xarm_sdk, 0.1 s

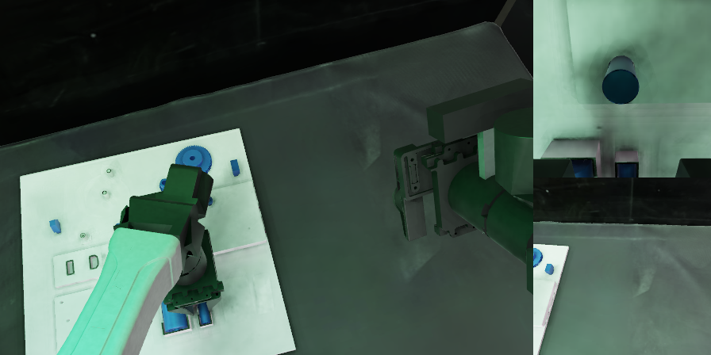R 340 -244 236, 76 1 -65, 2 -100 0, 73. L 341 58 28, 1 0 -100, -9 -100 0, 23. Camera 182 -7 757, 41 -11 -91, -31 -95 -2
right.set_servo_cartesian([340.2, -243.8, 236.3, -179.9, -49.2, 0.8])
right.set_gripper_position(844)
left.set_servo_cartesian([341.4, 58.0, 28.2, -179.8, -0.7, -5.0])
left.set_gripper_position(261)

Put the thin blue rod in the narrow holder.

right.set_servo_cartesian([340.1, -243.8, 236.1, -179.9, -49.1, 0.8])
left.set_servo_cartesian([341.7, 57.9, 33.3, -179.8, -1.6, -4.8])
left.set_gripper_position(252)
